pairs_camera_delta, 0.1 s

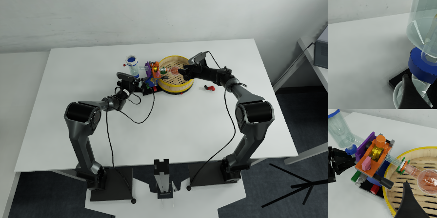R 94 -196 932, -70 -27 66, 68 -54 51, 35. L -149 -158 1026, 33 -60 73, 94 29 -18, 20. Camera 924, -1 -46 -89

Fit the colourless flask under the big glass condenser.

R: position x=+0 y=+0 z=+0 rotation rx=+0.0 ry=+0.1 rz=+0.0 grip=+1 | L: position x=+0 y=+0 z=-1 rotation rx=+0.4 ry=-3.1 rz=-5.8 grip=-14
